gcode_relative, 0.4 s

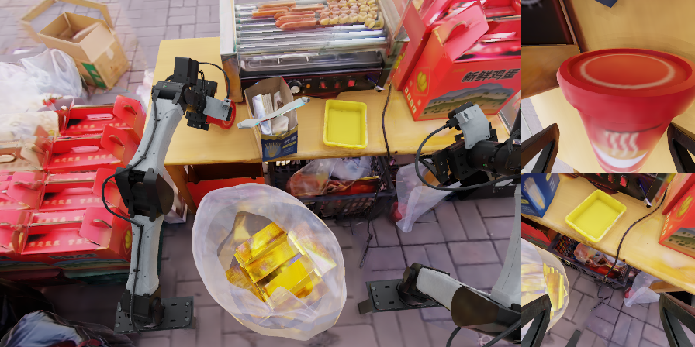R 257 -372 241, 66 21 -72, 40 -91 10, 97. L 576 170 73, 51 -27 -81, -76 29 -58, 98. Camera -87 42 816, 48 -1 -88, -7 -100 -2

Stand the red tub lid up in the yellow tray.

T1 G91 G1 X0.0 Y0.0 Z0.0 A0.0 B0.0 C0.0 S98.0
T2 G91 G1 X0.3 Y0.0 Z0.1 A-0.1 B-0.4 C-0.4 S97.9
